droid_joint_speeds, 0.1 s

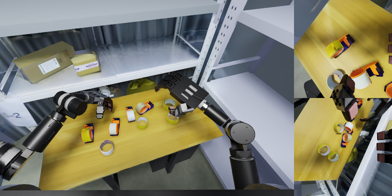R joints 115 -94 -96 -98 -116 -42 116, 583 -130 372, -1 91 -42, 100 -1 -5, 95, tips -33 88 164, 16 190 211, 12 214 185, 12 233 155. L joints 35 79 129 62 144 57 1, 640 297 168, -25 -71 -66, -58 -43 69, 117, tips -33 -92 162, 54 -217 211, 49 -243 185, 46 -260 153. Torso joints 25. Base. Camera 113 -3 932, 67 -1 -75, 0 -100 1

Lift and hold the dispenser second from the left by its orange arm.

[0.00, 0.00, 0.00, 0.00, 0.00, 0.00, 0.00, 0.19, 0.000, 0.000, 0.000, 0.000, 0.000, 0.000, 0.000, 0.000, 0.000, 0.000, 0.000, 0.000, 0.00, 0.00, 0.00, 0.00, 0.00, 0.00, 0.00, 0.04, 0.000, 0.000, 0.000, 0.000, 0.000, 0.000, 0.000, 0.000, 0.000, 0.000, 0.000, 0.000, 0.000, -0.015, 0.044, -0.06]
